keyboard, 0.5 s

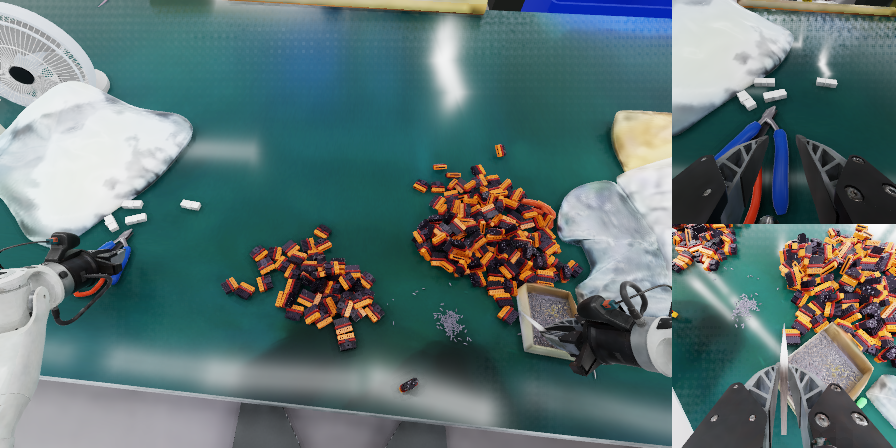R 402 648 196, -34 86 37, 73 -1 69, 8. L -498 677 385, 7 65 75, 100 -4 -6, 33. Camera 724, 0 82 57, 100 0 0

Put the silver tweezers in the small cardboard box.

R> d36 f2 w34 k2 e15 l1 x8 L> x1
